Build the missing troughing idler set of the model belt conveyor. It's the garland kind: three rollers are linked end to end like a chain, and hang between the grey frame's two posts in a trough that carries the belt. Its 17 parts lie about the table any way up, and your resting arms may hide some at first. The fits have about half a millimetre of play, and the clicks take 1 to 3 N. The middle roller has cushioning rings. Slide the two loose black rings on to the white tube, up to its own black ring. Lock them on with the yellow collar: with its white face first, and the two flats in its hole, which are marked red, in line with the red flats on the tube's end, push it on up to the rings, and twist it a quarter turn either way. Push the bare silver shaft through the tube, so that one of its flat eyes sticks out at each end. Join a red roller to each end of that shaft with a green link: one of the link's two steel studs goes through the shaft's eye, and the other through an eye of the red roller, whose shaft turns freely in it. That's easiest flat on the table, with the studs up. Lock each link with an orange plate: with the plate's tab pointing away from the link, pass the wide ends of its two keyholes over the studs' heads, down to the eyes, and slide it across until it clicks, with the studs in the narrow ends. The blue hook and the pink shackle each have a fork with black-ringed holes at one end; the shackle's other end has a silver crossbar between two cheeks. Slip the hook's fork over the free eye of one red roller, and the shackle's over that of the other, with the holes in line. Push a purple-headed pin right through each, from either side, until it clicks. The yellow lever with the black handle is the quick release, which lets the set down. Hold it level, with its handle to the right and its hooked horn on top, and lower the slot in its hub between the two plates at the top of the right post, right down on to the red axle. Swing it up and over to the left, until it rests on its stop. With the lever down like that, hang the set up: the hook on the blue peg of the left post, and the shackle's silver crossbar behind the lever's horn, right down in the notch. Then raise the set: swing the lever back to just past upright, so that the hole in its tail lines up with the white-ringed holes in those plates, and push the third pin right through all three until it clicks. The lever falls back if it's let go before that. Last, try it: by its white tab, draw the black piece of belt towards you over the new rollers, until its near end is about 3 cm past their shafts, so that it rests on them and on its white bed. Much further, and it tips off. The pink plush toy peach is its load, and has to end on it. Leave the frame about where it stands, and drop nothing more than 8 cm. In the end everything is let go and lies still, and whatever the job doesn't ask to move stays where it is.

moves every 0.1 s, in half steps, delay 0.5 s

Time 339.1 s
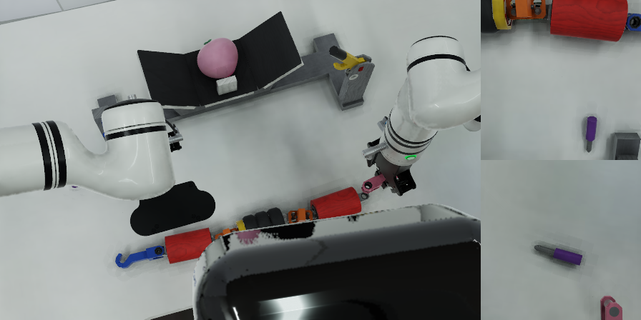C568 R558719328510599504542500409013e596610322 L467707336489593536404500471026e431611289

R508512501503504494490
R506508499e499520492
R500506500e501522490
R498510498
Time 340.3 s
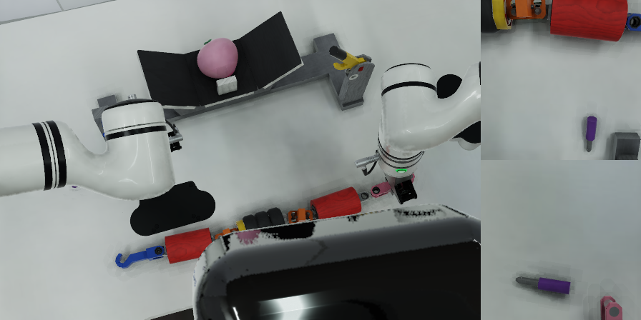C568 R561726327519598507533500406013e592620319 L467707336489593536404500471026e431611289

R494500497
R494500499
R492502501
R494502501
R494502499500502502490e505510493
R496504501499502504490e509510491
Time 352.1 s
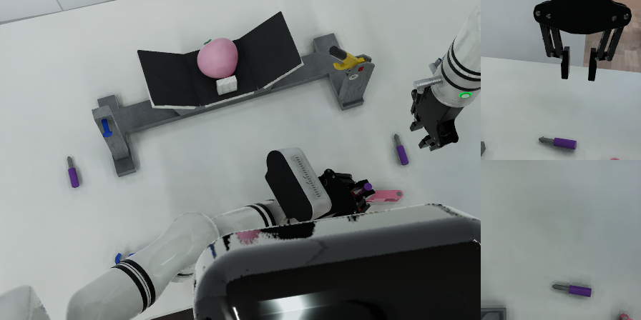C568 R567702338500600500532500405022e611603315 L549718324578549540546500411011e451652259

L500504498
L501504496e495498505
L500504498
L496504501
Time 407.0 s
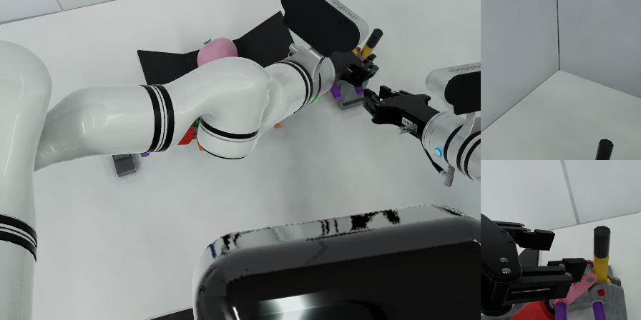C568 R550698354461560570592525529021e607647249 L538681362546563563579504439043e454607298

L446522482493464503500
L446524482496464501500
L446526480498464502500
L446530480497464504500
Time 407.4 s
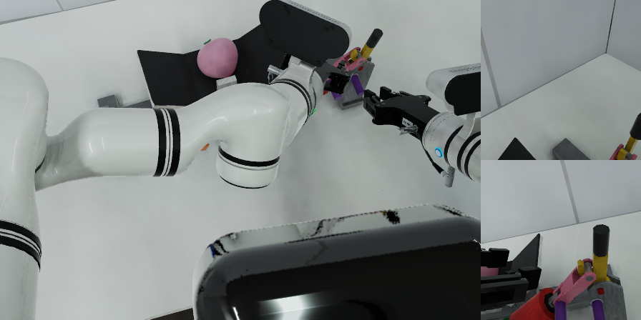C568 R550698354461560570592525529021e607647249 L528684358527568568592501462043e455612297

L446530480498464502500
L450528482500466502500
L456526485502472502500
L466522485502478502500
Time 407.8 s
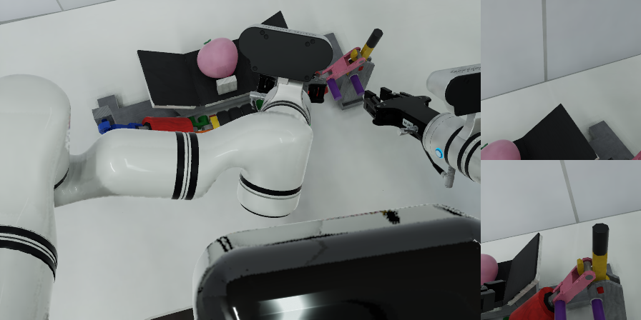C568 R550698353461560570592525529021e607647249 L517688355509570570599499487043e458617295

L477512491500486502500
L481510493500490502500e514494502
L477512494502486502500e516492504
L476508496501488504500
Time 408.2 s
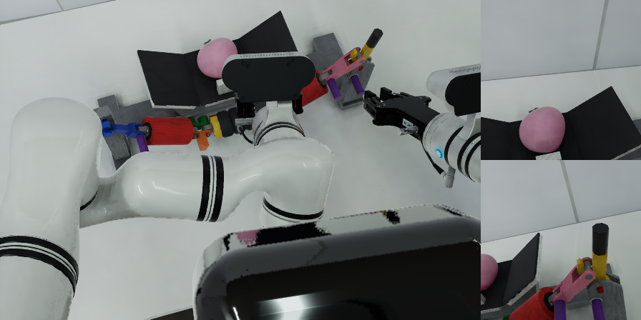C568 R550698353461560570592525529021e607647249 L509693351493570571599499511043e463622293

L482508495499492504500
L482508495500492502500
L482508495502490502500
L482508495502492502500
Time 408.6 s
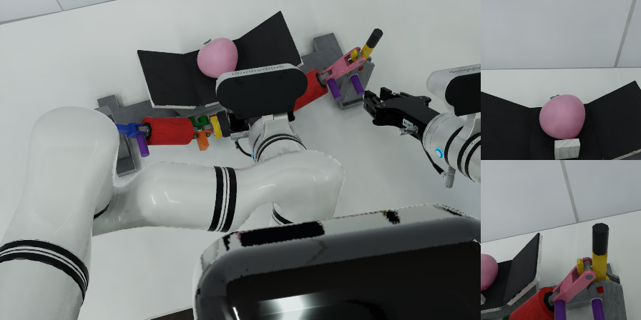C568 R550698353461560570592525529021e607647249 L505696350486570570598499521043e465623292

L485506494500492502500e510492503
L484504496500492502500e509488505
L490500502
L490500502
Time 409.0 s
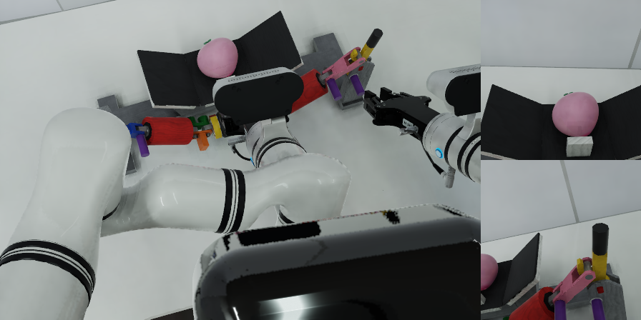C568 R550698353461560570592525529021e607647249 L503697349482570569597499526043e467623292

L492500501
L492502501
L492502501
L492500501
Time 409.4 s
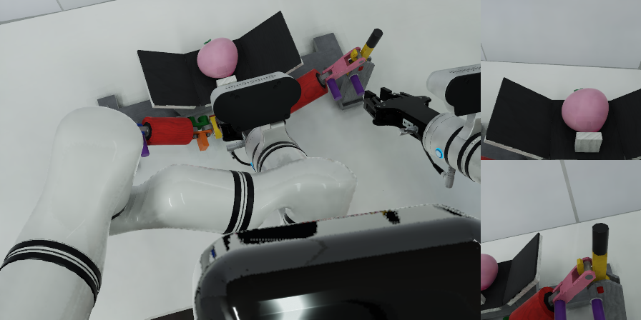C568 R550698353461560570592525529021e607647249 L502698348479570569596499530043e469623292

L492500499
L492500499
L492500499
L492500501
L492500501
L494502499
L494502499
L494500499
L494500501
L494500501
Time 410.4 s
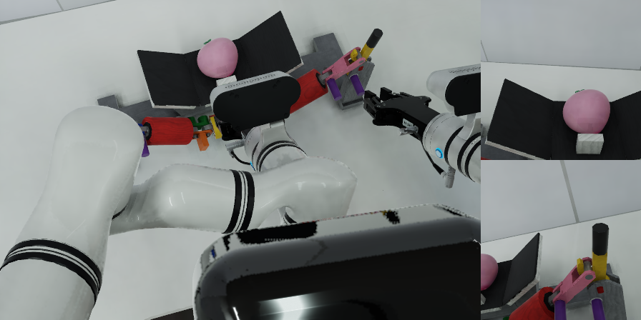C568 R550698353461560570592525529021e607647249 L501698348479570569595499530043e469623292

L494500501
L494500501
L494500501
L494500501
L494500501
L496502499
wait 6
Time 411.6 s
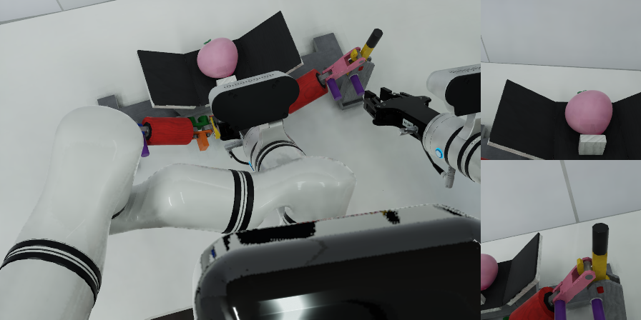C568 R550698353461560570592525529021e607647249 L501698348478570569595500530043e469623292

L492510525
L485520546
L489514535
L492512529
L491516531
L490516529
L494514523
L500508512
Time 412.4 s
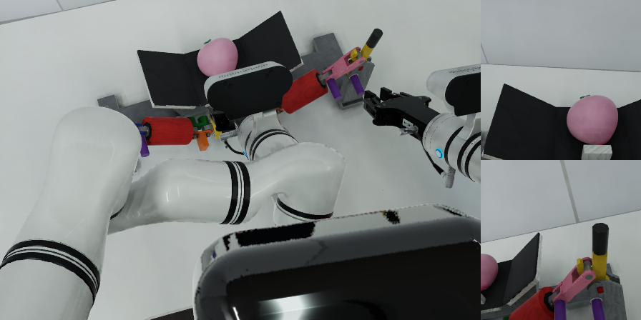C568 R550698353461560570592525529021e607647249 L498701354478570568595500531043e468623292

L501508508
L500512510
L499510510
L501508508
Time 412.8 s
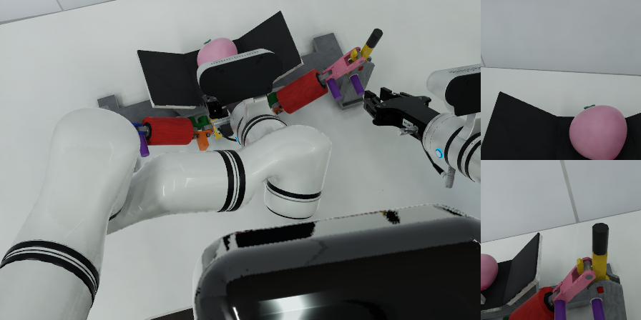C568 R550698353461560570592525529021e607647249 L496704360478569568595500531043e468623292

L501508508
L501508506
L501508506
L501506506
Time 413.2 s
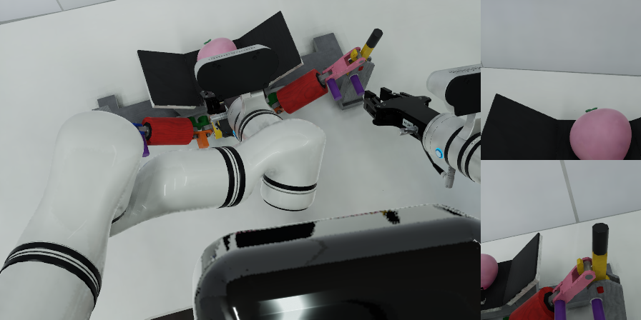C568 R550698353461560570592525529021e607647249 L496706362478570568595500531043e469624292

L501504504500502500494
L504502501500502500494
L502500500500500500488
L502498500500500500488
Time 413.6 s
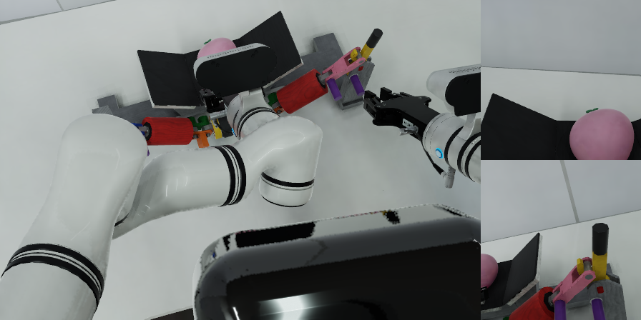C568 R550698353461560570592525529021e607647249 L495708364478570568595500531043e469624291

L502498500500500500488
L500500500500500500488
L500500500500500500494
L500500500500500500494
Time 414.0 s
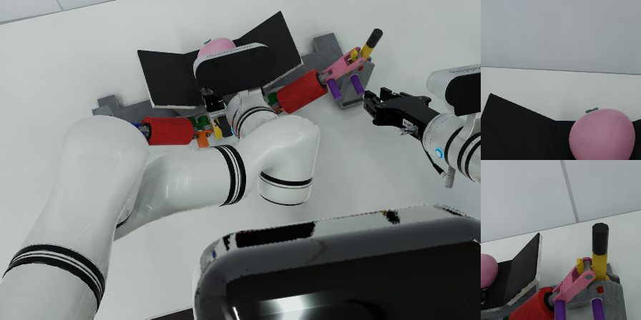C568 R550698353461560570592525529021e607647249 L495708364478570568595500530035e470625291

L500500500500500500494
L500500500500500500504
hold
hold
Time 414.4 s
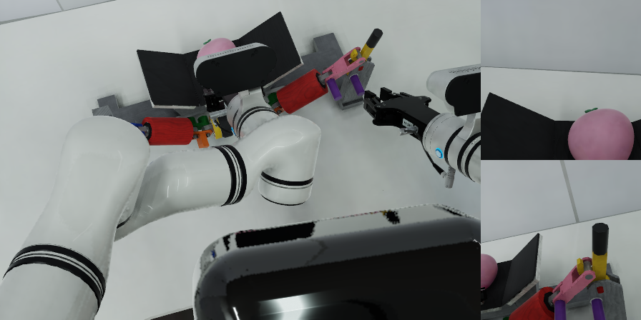C568 R550698353461560570592525529021e607647249 L495708364478570568595500530030e470625291

L503496494
L506494487
L507496481
L505496479
L506496475
L508498473
L510500473
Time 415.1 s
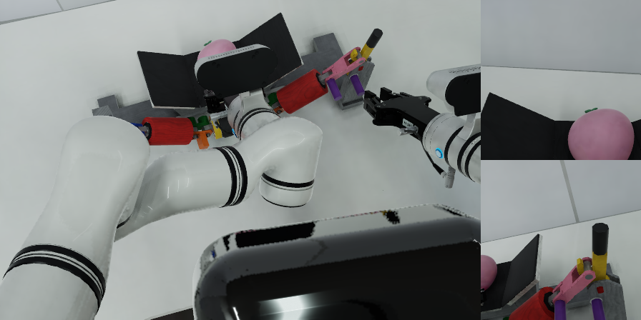C568 R550698353461560570592525529021e607647249 L496708362478570568595500530030e470625291

L509500477
L506498485
L504498486
L504500488
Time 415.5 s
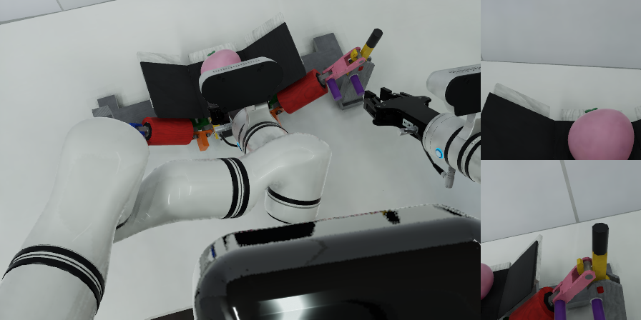C568 R550698353461560570592525529021e607647249 L497707357478570568595500531030e470625291

L506500489
L505500491
L505500491
L503500490
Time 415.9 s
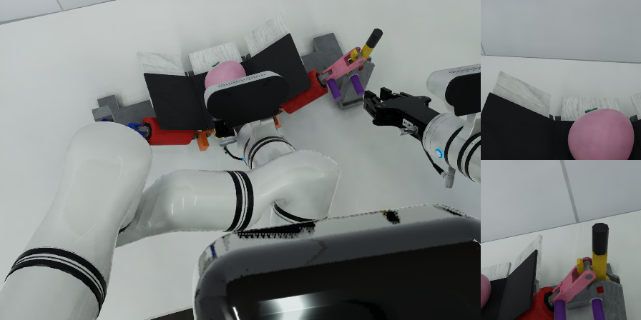C568 R550698353461560570592525529021e607647249 L499707353478570568595500531030e470626290

L503500492
hold
hold
hold
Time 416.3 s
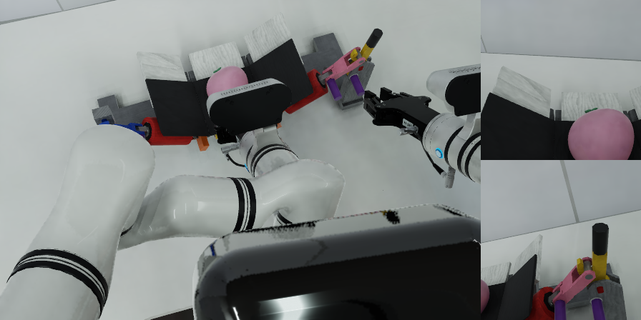C568 R550698353461560570592525529021e607647249 L500708351478570568595500531030e470627290

hold
L502500500500500500517
L502500500500500500517
L500500500500500500511
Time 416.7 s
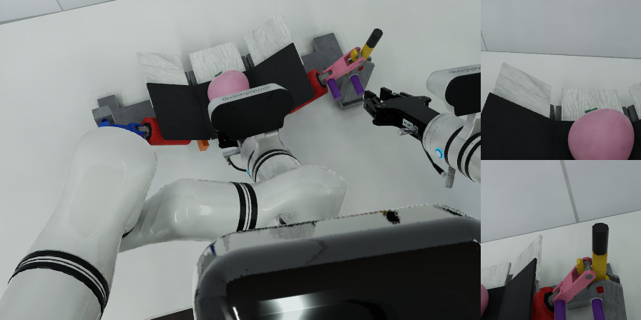C568 R550698353461560570592525529021e607647249 L500708350478570568595500530030e471627290

hold
hold
hold
hold
L499476492
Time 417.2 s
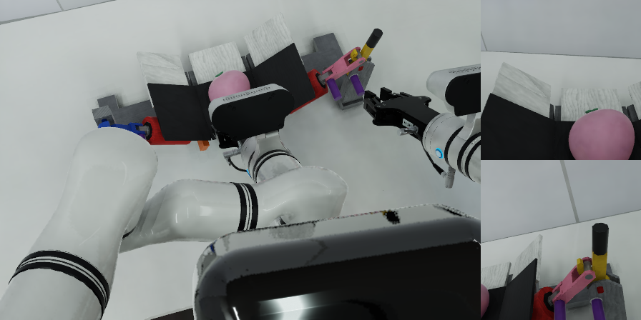C568 R550698353461560570592525529021e607647249 L500708350478570568595500530045e471627290

L500454484
L496442485
L494438483
L493462491
L494490499
hold
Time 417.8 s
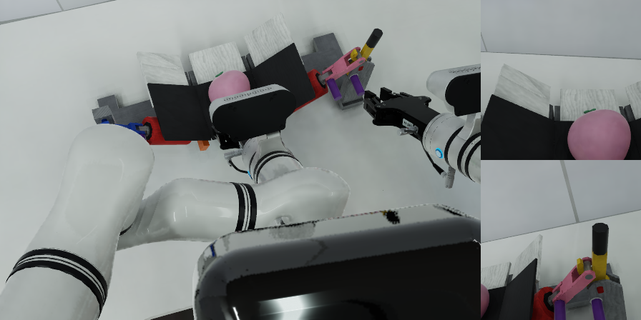C568 R550698353461560570592525529021e607647249 L501703347479570568595500530045e470625291

hold
hold
hold
hold
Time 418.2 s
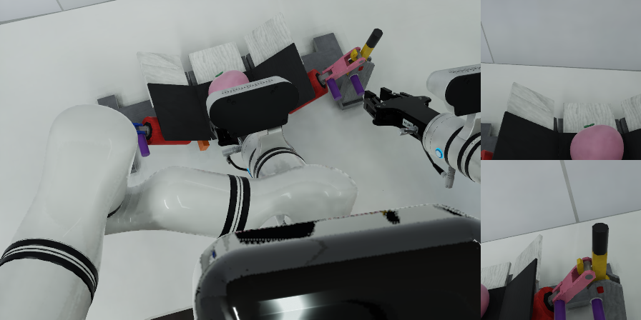C568 R550698353461560570592525529021e607647249 L500695345478569569595500530045e468622293

hold
hold
hold
hold
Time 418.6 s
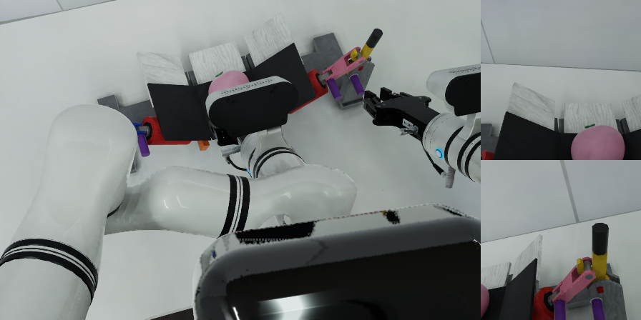C568 R550698353461560570592525529021e607647249 L500696345478570568595500530045e468622293

hold
hold
hold
hold
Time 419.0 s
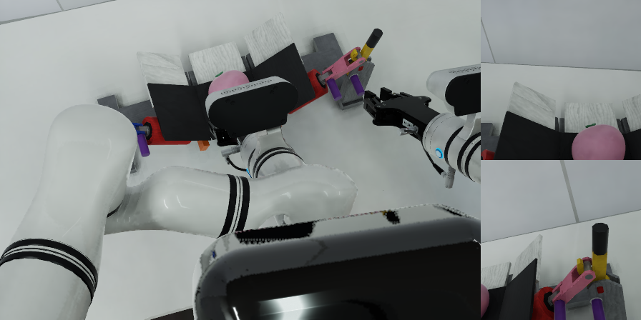C568 R550698353461560570592525529021e607647249 L500696345478570568595500530045e468622293

done
